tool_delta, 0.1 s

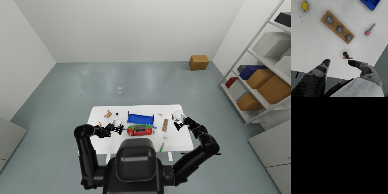R 290 949 512, -13 98 18, -41 -21 89, 32, tips 0 122 194, 0 173 211, -15 121 160, -37 126 155, -59 132 151. L -245 1083 478, 16 99 -1, 21 -2 98, 16, tips 6 109 200, 7 161 212, 18 115 159, 40 119 155, 62 123 151. Camera 1141, 1 77 63, 100 -2 0

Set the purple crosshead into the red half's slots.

R563511494502510488504t500501500i500499500 L479503436492504522484
